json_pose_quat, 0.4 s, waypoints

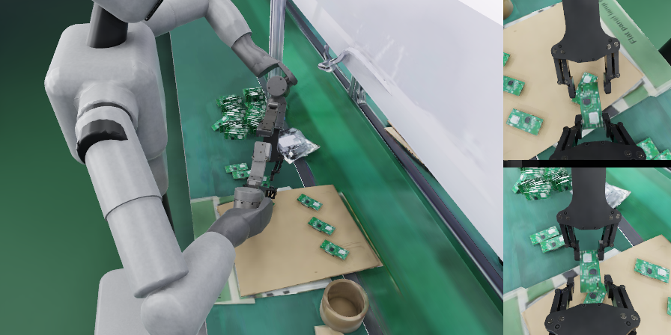R 315 -21 82, 32 75 -58, 92 -38 1, 47. L 337 26 81, -27 -58 -76, -90 43 0, 32. Camera 131 -784 869, 15 73 -67, 98 -20 0
{"right": {"position": [0.315, -0.021, 0.082], "rotation": [0.253, -0.738, -0.494, -0.384], "gripper": 0.047}, "left": {"position": [0.337, 0.026, 0.081], "rotation": [0.289, 0.502, -0.794, 0.185], "gripper": 0.032}}

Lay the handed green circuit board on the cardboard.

{"right": {"position": [0.318, -0.014, 0.081], "rotation": [0.252, -0.739, -0.494, -0.383], "gripper": 0.048}, "left": {"gripper": 0.020}}
